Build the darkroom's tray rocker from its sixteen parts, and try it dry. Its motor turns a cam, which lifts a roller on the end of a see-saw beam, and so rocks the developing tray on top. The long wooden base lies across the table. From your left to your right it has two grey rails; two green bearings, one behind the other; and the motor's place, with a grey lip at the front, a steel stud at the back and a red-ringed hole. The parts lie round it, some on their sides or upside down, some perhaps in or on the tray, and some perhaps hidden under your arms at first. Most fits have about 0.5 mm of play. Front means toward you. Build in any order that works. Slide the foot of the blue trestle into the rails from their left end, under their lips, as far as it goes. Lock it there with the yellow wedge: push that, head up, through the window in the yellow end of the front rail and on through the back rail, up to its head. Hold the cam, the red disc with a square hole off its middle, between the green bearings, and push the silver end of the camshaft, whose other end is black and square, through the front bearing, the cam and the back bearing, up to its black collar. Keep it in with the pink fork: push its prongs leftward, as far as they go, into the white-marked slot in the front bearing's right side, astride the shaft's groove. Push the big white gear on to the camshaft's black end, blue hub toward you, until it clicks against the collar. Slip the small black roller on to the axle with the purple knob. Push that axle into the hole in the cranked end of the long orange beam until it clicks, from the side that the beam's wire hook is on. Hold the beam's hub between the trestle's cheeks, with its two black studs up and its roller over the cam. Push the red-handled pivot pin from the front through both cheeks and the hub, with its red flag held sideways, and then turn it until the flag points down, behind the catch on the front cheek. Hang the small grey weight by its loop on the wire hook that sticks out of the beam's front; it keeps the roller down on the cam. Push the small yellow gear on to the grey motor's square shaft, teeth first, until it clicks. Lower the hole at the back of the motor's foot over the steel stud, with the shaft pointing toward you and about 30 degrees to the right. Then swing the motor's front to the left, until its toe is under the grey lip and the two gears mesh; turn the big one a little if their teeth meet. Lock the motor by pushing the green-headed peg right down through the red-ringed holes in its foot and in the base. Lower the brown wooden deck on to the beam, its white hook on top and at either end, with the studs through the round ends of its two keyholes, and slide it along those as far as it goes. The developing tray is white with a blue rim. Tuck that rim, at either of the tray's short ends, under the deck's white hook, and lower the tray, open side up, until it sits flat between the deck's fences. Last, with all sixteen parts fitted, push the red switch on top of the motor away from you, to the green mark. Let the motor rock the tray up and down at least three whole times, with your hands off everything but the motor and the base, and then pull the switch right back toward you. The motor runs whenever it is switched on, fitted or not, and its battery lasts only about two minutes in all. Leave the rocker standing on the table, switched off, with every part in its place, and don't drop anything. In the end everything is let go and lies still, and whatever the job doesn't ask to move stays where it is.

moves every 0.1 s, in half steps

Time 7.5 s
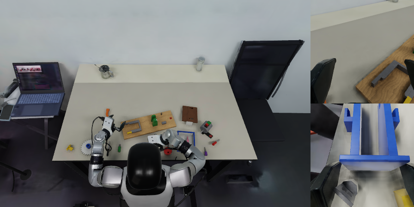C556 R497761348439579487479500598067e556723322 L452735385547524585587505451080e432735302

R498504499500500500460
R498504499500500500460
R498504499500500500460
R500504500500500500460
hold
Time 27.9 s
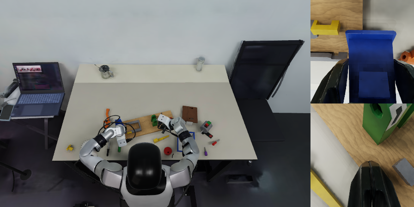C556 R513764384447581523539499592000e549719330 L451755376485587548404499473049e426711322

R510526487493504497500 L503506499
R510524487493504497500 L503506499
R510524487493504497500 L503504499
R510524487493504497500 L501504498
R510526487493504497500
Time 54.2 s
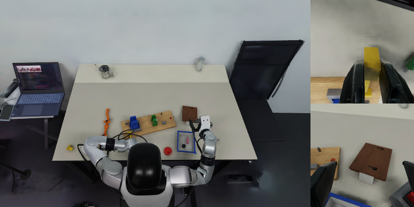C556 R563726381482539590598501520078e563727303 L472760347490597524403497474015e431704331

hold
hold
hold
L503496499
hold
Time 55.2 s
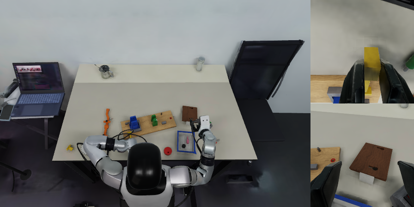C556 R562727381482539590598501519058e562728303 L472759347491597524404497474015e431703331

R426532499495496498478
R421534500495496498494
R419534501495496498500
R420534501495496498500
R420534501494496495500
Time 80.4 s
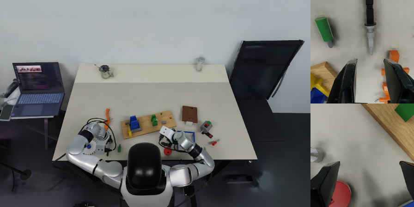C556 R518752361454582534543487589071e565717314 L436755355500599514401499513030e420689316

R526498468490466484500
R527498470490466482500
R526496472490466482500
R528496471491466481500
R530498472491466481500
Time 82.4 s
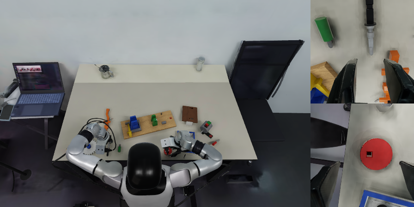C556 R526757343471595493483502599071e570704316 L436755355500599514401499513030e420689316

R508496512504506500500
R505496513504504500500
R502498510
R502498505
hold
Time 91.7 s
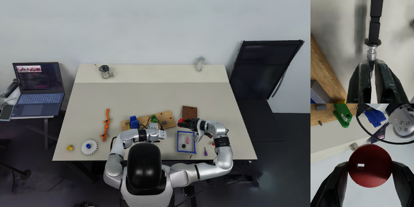C556 R536712365421548539439446442048e574688306 L496763359488599497503498400006e469708340

L501516507
L499518506504498502494
L499518506
L499518506504498502494
L498514504
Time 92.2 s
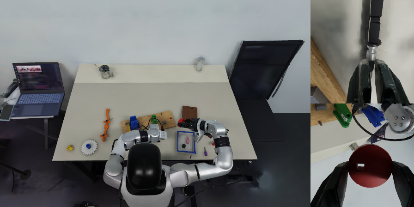C556 R536712365421548539439446442048e574688306 L496766360488599500504500400006e471710339

L497508501
L498504499
L499504497
L499504497
L499504497
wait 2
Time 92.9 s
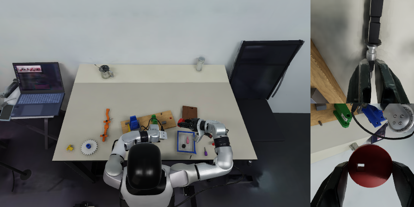C556 R536712365421548539439446442048e574688306 L496767361487599500505501400006e471711338

hold
hold
L500500500500500500516
L500500500500500500516
L500500500500500500512
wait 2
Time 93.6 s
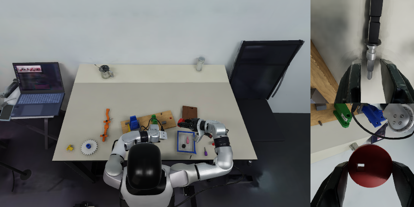C556 R536712365421548539439446442048e574688306 L496767360487599500505501400021e471711338

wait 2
L502480501
L504460500
L507446499
L505446494
L501466494
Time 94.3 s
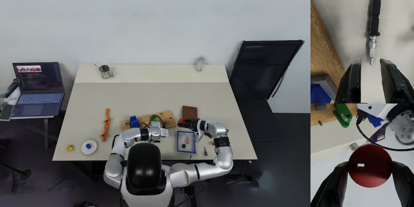C556 R536712365421548539439446442048e574688306 L498758361488599502503503400021e471706340

L498486495
L497498497
hold
hold
hold
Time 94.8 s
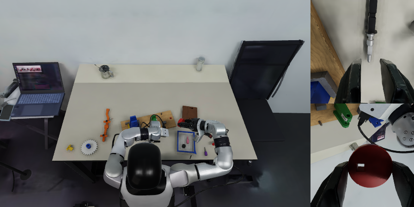C556 R536712365421548539439446442048e574688306 L498757361488599501504502400021e470704340

L494482499508508488540
L488466501515516476540
L489454500522522466529
L499450497525528463510
L501448498526528461500
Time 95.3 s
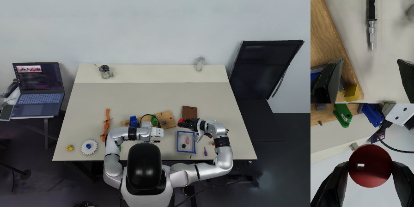C556 R536712365421548539439446442048e574688306 L494751361503599510495510401062e458704341

L500446500526528461500
L504444500526530461500
L501442503528528462500
L504442502528530462500
L504438502529530460500
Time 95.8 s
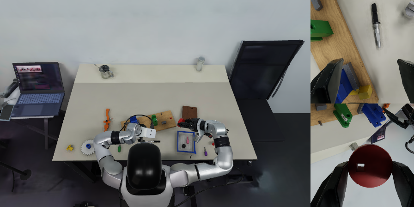C556 R536712365421548539439446442048e574688306 L491741360534591524483531407063e439708335

L502436501529530460500
L500436500529528460500
L501434498529530460500
L498432499529528460500
L496430500529528460500
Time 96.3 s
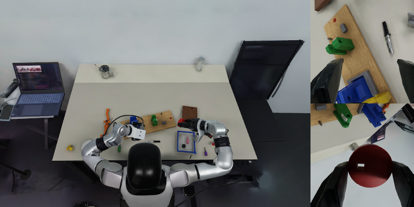C556 R536712365421548539439446442048e574688306 L489730360562573530478552418063e427712323

L493432501529526460500
L490432502529526460500
L489434500528526462500
L487434499528526462500
L485436495527526464500
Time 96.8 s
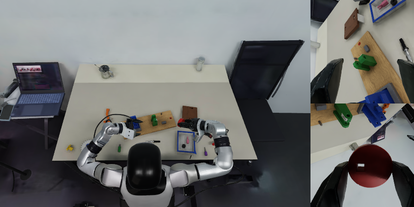C556 R536712365421548539439446442048e574688306 L486718361583548527481572433063e423717315

L485438493525526463500
L483440494525526463500
L487460494518516475500
L491480496508508486500
L496492494
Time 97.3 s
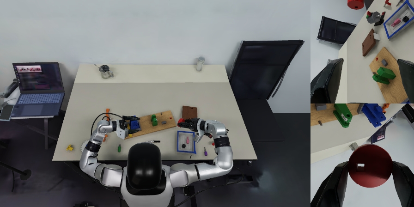C556 R536712365421548539439446442048e574688306 L484710360593529521487583445063e424720314

L497496497
L500496496
L499496497
hold
hold
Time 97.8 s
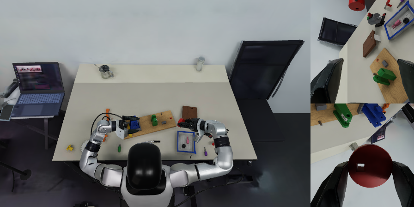C556 R536712365421548539439446442048e574688306 L484709360594528521487583445063e424720314

hold
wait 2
R470500498
R441500495
R415500490500498500490
R434500490
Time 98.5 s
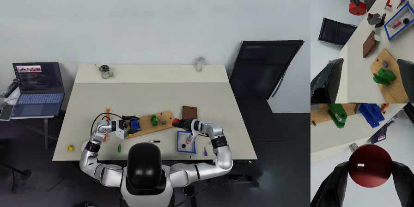C556 R528712365422549540437448442048e573689307 L484709360594528521488583445063e424720314

R434500490
R429498492
R413498489
R436502491
R437506489497500501490
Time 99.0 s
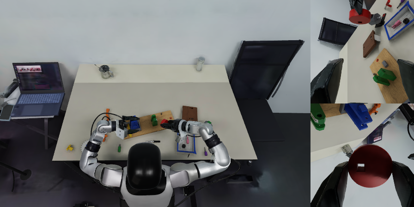C556 R514712364422548540437448442048e573692311 L484709360594528521488583445063e424720314

R432506491
R418502487
R439504490496500498490
R451508491
R455508493
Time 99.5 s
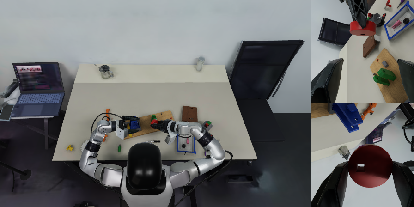C556 R500712362423549541436449442048e570695318 L484709360594528521488583445063e424720314

R457506494
R463504494
R472504494
R475504493
R478504495
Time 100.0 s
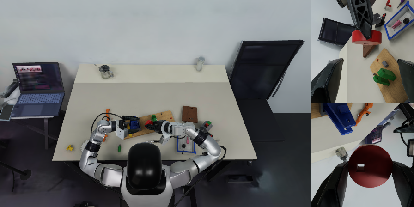C556 R494712362424550541436449443048e567697322 L484709360594528521488583445063e424720314

R478502495
R478502495
R478502495
R485504495
R489502495
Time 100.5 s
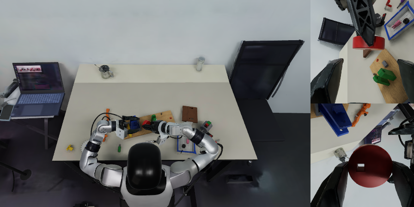C556 R491712362424550541436449443048e565698325 L484709360594528521488583445063e424720314

R493502497
R494502495
R495502496
R495500496
R496500498
hold
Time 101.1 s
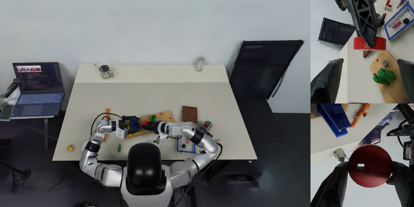C556 R490712361423550540436449443048e565698325 L484709360594528521488583445063e424720314

hold
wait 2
L517506501501500503500
L532510501
L534512502502498505500
L529510504
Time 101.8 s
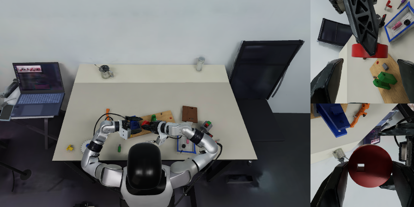C556 R490712361423550540437449442048e565698325 L488710360594528521487583445063e426721316

L526510505
L524508506
L522508505
L515506505
L514506504
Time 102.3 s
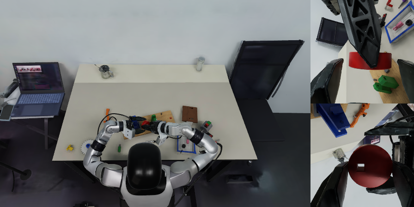C556 R490712361423550540437449442048e565698325 L493712361593529521487583445063e427722317

L514506504
L517506506
L514504504
L507502503
hold
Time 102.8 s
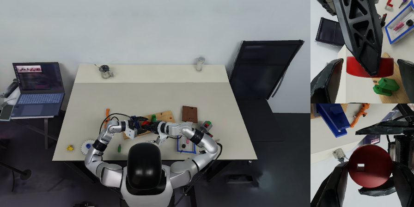C556 R490712361423550540437449442048e565698325 L495713361593529521487583445063e428722318

L502500501501500503460
L502500501501500503460
L502500501501500503460
L502500501501500503460
L503502499501500503460
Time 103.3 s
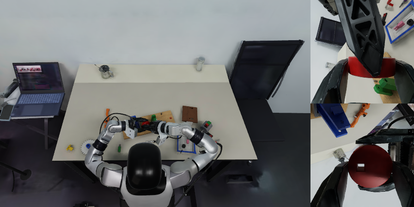C556 R490712361423550540436448443048e565698325 L495712362593530522487583445047e429722319

L501502498502502501460
hold
hold
hold
hold
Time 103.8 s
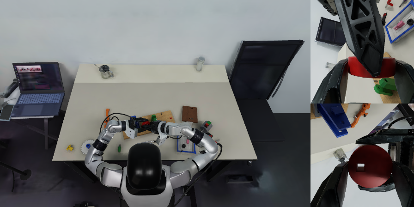C556 R490712361423550540436449443048e565698325 L495713362593530522486583446047e429722319

R500500500502498501516
R500500500502500501516
R500500500502500501514
R503502503 L500496504
R503502503 L500496504
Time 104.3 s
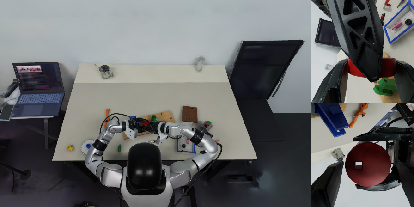C556 R490712361423549540437448442062e565698325 L495713361593530520485583446047e429722319

R504502502 L498498504
hold
R520490489
R540476481
R549466469
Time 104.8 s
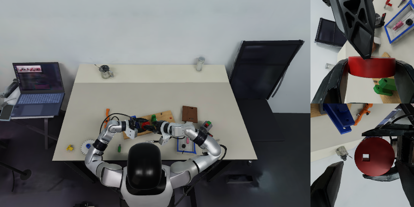C556 R495710360425550542435450443062e568695321 L495713361593530521485583446047e429722319

R543462462497494503500
R524474471497494503500
R507486484
R496494494
hold
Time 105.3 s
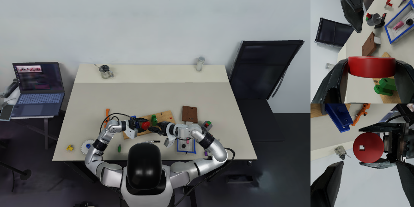C556 R499706356424550540436450441062e571691315 L495713361593530521486583446047e429722319

hold
hold
hold
hold
hold
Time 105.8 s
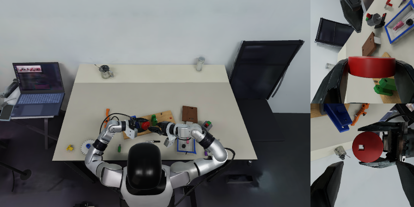C556 R499706356423550540437449442062e571691315 L495713361593530521486583446047e428722319

hold
hold
R504516500486508502470 L486500507489488495490
R510528502472516505470 L474500514478478490490
R515538505462522507481 L467500520471470487490
R516540507459524508500 L469498521471470487490
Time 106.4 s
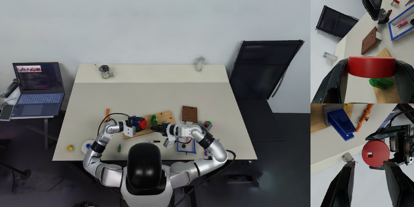C556 R501710356424554538435439456033e571692315 L491713364592528529498576435047e427722316

R516540507459524508500 L470500522471468487490
R517540506459524508500 L473502521471468487490
R515540505459524508500 L477506522469468486490
R515540505460524506500 L479508521469468486490
R515540505460524506500 L481510522469468486490
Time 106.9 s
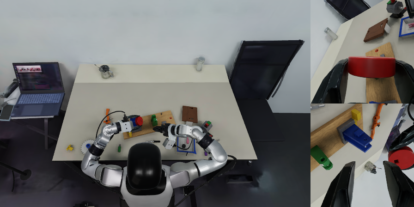C556 R504718357427560534433427488033e571694314 L485714369585526545523558422047e426723313

R514540502457524507500 L482512520471468487490
R514540502457524507500 L485514519469470486490
R514540502459524508500 L486514520469470486490
R514542502459522508500 L491514520468470488490
R514540502459522508500 L493514521470468489490
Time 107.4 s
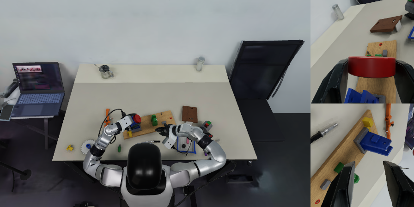C556 R507727358429565527439424522033e571696315 L482716374576529557547536419047e428724315

R514540502457522507500 L494520519468468488490
R515540500457524507500 L495520520468468488490
R513540499457522507500 L498520519468470488490
R515538500459522508500 L498522519468468488490
R513538501459522508500 L501526518468470488490
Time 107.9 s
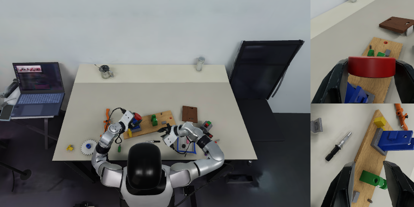C556 R510735359429568518449433554033e570700316 L482719379566535567568511427047e436727321

R515538500458524505500 L503528519467468490490
R513538499458522505500 L504530520467468490490
R513538499457522507500 L507530519467468491490
R513538499459522508500 L507530519468470492490e538494524
R515538500459524508500 L516530514467474490490
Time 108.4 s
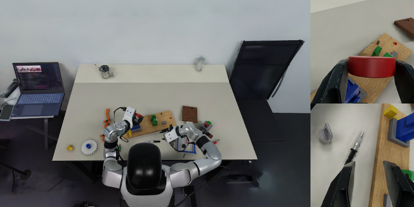C556 R513743360428568510464451580033e569704317 L483724384550546573585490448047e449728328

R513536499459522508500 L529528513469476486490
R513536499459522508500 L531528514469476486490
R513536499459522508500 L530528516470474489490
R515536500457522507500 L530528516470472489490
R513536499457522507500 L534526517470472489490e524492506
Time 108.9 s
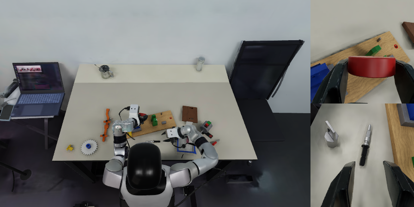C556 R515751361425566502482477595033e567709319 L488731388541558570591469473047e461728330

R513536499457522507500 L533524519472472489490e512490508
R496546498462520507500 L540526518472472489490
R486552498464518506500 L550524516473474488490
R483540494476512505500 L534516511483482494490
R495520496488506501500 L529516513486482496490
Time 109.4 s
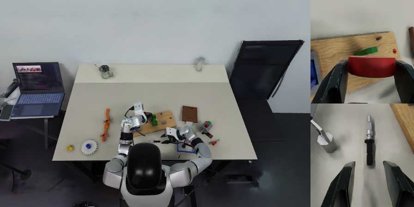C556 R514760361421562497495499600033e562715321 L494736391534569564590457498047e465726331

R502506496 L531514514486482496490
R498500495 L535512514486484496490
R498500495 L530510511488488497490
R498498495 L527508508492492499490
R498498495 L525504507496492500490
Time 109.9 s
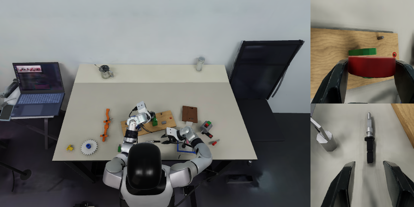C556 R514761361421562497496501600033e562715321 L499741394529575559587454516047e470723332

R497498497 L525500507498494499490
L524498506498496499490
L523498508498496499490
L524498506499496502490
L517494506
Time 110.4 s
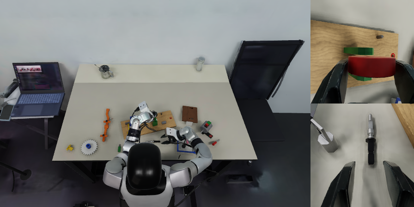C556 R514761361421561496496500600033e562715321 L502743394528578556585453525047e472721333

L514492504
L512488503505502502490
L509486504507504503490
L510486502507504503490
L512486503507504503490
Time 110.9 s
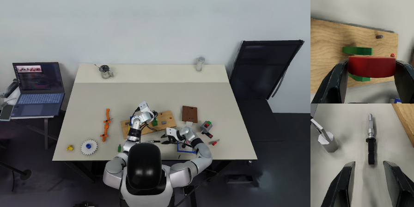C556 R514761361421562496496501600033e562715321 L502743395527578556584452525047e473721333

L508488501506504505490
L505490502
L502496501
hold
hold
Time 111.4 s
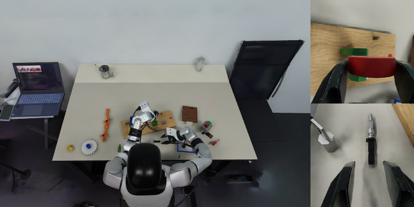C556 R514761360421562496496501600033e562715321 L503742395527577558585453523047e473721333

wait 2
R486512502
R472520503503500499500
R472522505
R479520504
R479518504
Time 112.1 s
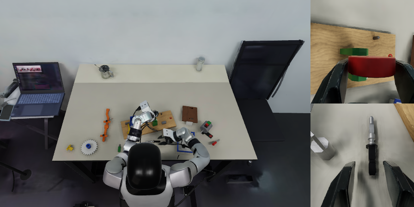C556 R509764360421561496495500600033e560718322 L503742395527577558585453523047e473721333

R483516503
R485514504
R489510504
R489510504
R490510502
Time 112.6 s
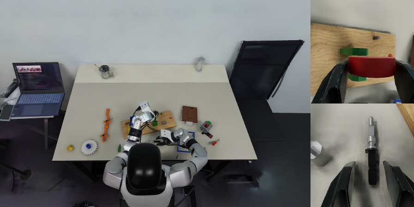C556 R506766360421561496496501600033e558719323 L503742395527577558585453523047e473721333

R486512502
R488510501
R493508501
R500508500
R500508500501500498467
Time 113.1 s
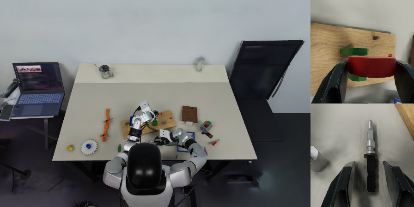C556 R504767361421561496495500600026e557720323 L503742395527577558585453523047e473721333

R500508500501500498467
R502508501502502496480
R502508501502502496492
R502506501501502498492
R503506497499500497492
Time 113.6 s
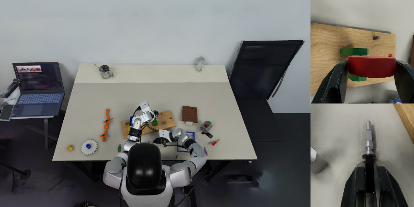C556 R504767361421561497495498600009e557720323 L503742395527577558585453523047e473721333

R503506497
R502506496
R503506499
R503506499
R503506499
R501504498
R502504496
R502504496
R503506499
R503506499
R503506497
R502504496
R502504496
R503506499
R511482500490510502492
R518458504483518508492
R515454507476528513492
R498454510477528522492
R491464511476530524492
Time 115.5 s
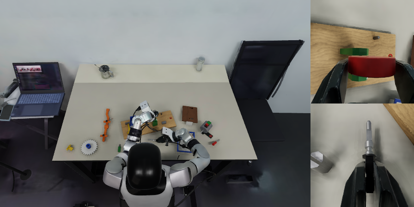C556 R507763362419558502511513598009e561718321 L503742395527577558585453523047e473721333

R493470515477532522492
R493470515477532522492
R493470515477532522492
R495470515477532522492
R494470517477532522492
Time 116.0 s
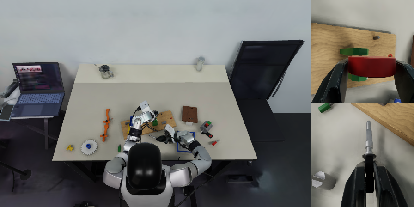C556 R508761363415551511531533589009e562719319 L503742395527577558585453523047e473721333

R494468517477530522492
R495470515477532522492
R495470515479532523492
R495468515479532523492
R496466518479532523492
